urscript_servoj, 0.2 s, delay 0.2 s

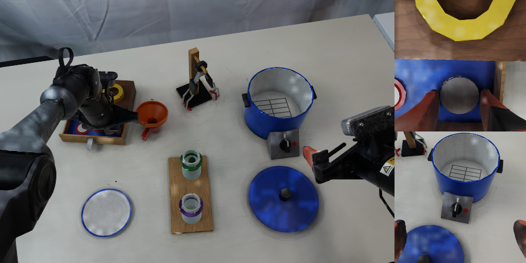R joints 4 45 -22 9 24 -10, 236 -266 196, 76 11 -65, 14 -99 -1, 99. L joints -9 135 -101 -2 52 0, 469 151 26, 16 -5 -99, -27 -96 1, 35. Camera -9 39 743, 50 -11 -86, -21 -98 0
servoj([0.0755, 0.7781, -0.3912, 0.1618, 0.4275, -0.1772]) # right
rq_move(2) # right
servoj([-0.1642, 2.3614, -1.7556, -0.0348, 0.9124, -0.0081]) # left
rq_move(165) # left

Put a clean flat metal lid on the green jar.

rq_move(0) # right
servoj([-0.1813, 2.2730, -1.7983, -0.0303, 1.0374, -0.0100]) # left
rq_move(194) # left
